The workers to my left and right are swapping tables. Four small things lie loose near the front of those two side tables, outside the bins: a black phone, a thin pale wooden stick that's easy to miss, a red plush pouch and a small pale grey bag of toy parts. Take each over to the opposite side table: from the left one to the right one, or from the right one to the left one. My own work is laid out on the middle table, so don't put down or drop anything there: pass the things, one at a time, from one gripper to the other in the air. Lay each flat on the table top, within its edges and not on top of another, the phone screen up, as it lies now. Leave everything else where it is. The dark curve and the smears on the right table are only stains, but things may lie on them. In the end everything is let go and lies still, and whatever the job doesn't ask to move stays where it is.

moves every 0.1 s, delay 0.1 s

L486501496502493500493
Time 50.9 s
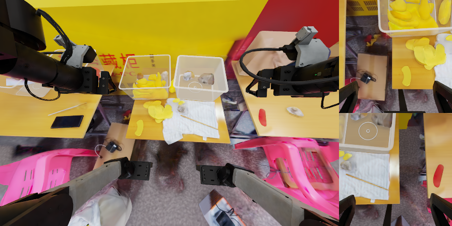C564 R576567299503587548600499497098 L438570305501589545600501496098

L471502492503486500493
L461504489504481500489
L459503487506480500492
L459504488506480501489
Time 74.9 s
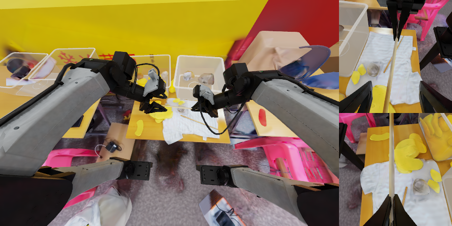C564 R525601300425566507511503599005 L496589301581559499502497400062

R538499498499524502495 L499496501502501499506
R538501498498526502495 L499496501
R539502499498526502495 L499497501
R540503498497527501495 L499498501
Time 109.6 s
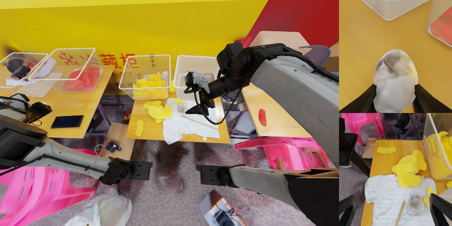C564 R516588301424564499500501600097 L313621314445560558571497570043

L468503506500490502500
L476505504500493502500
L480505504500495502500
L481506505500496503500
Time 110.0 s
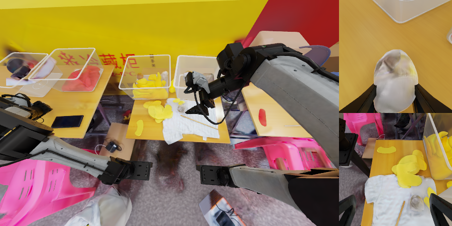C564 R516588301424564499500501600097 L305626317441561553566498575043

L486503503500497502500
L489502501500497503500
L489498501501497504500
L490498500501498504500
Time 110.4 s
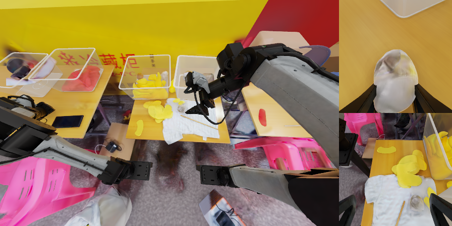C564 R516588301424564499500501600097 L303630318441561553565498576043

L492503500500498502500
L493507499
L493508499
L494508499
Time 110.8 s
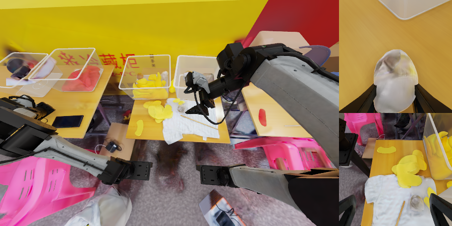C564 R516588301424564499500501600097 L302631318440560553565498576043

L495508498
L496508498
L496508498
L496508498
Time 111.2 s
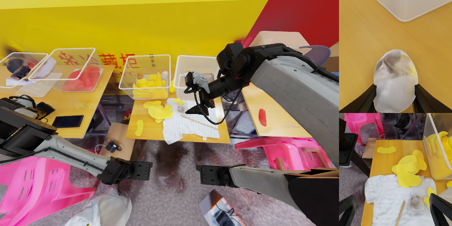C564 R516588301424564499500501600097 L302631318439559553565499576043

L496508498
L496508498
L497508498
L498507498
L499507498499499499529
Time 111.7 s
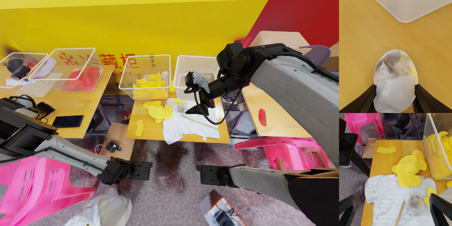C564 R516588301424564499500501600097 L301631319438558554565499576043

L500507498499499499529
L500506497499499499516
L500507495
L500506495
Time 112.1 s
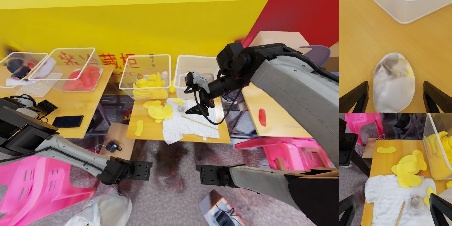C564 R516588301424564499500501600097 L301631320438557553565499576072

L501506496
L501506497
L501506498
L501506498
L501506498
L501506498
L501506498
L501506498
L501506498
L501506498
L501505498
L501506498
L501505498
L501505498
L501483498501499502500
L501460498503499505500
L502441496505499508500
L503423495506498510500
L501424498507499511500
L497424502507500512500
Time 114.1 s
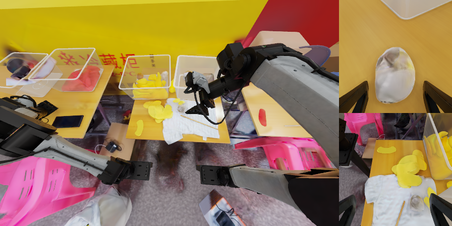C564 R516588301424564499500501600097 L303630317438560551563499578072

L495426504507502513500
L495428505507502513500
L495427506508503513500
L495427505508503513500
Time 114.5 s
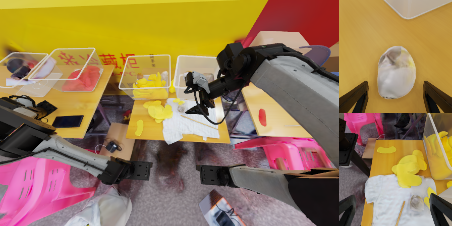C564 R516588301424564499500501600097 L303630317437560550562499579072

L502423497507499513500
L509426489506496511500
L520444480503492506508
L525464474501488502508
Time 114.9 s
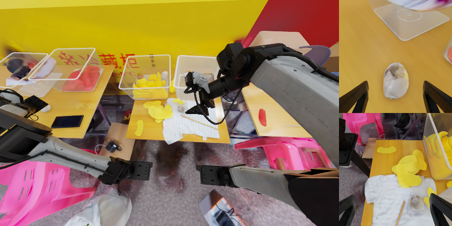C564 R516588301424564499500501600097 L305613315432552552561501579074

L528479473500486499509
L530483474499485499505
L532481477500485500507
L535479481500485500505
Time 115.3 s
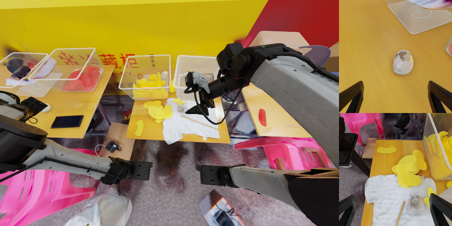C564 R516588301424564499500501600097 L314610305427556540549501587086

L537480486501486500507
L539483487500485500505
L540488488500485499507
L540491489500484499505
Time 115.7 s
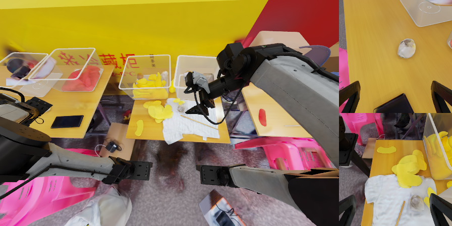C564 R516588301424564499500501600097 L326608300424558529536501593095

L540493490501484499500
L540494491501484499500
L540496493501483499500
L539498494502483500500
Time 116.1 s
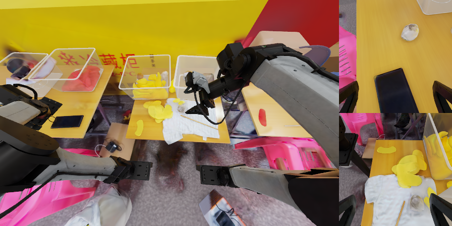C564 R516588301424564499500501600097 L340609297424563517523502597098

L536500496502483500500
L531501495502485501500
L524499496503486502500
L515495496502490502500
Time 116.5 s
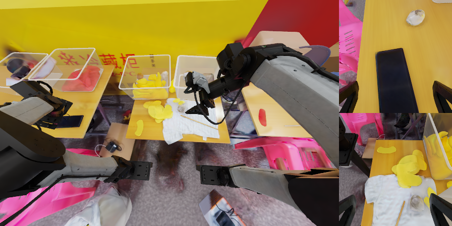C564 R516588301424564499500501600097 L352612297425566506510503599098

L513495497502492502500
L512495499502493502500
L514496500502494502500
L513497500502495502500
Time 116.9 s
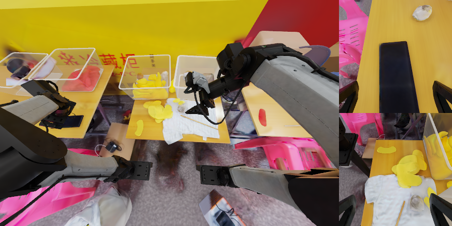C564 R516588301424564499500501600097 L356613296425566500502502600098

L512497500501495502500
L511496500501496502500
L511496500501496502500
L510497499501496502500
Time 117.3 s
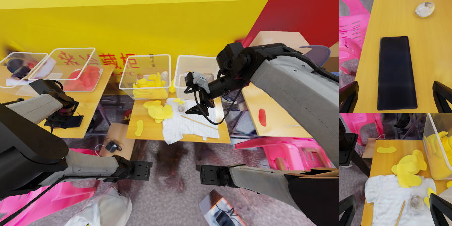C564 R516588301424564499500501600097 L359614296425567498498501600098

L508496499500497502500
L505494500
L504494500
L503494500
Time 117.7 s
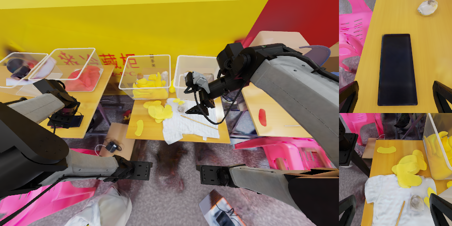C564 R516588301424564499500501600097 L360615296426567496495501600098

L503494501
L503494501
L503494501
L502495500
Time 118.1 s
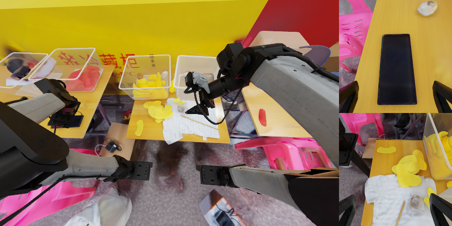C564 R516588301424564499500501600097 L361615296425566496495501600098

L501497499
hold
hold
hold
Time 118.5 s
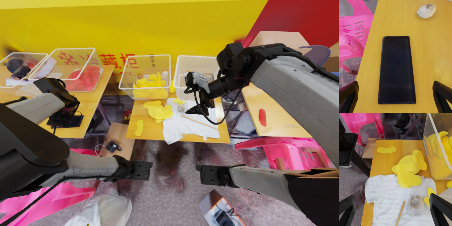C564 R516588301424564499500501600097 L361613296424565495495501600098

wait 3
L491512500502500502500
L483523499503500503500
L480532496501500503500
L485533493
L491536493494501495500
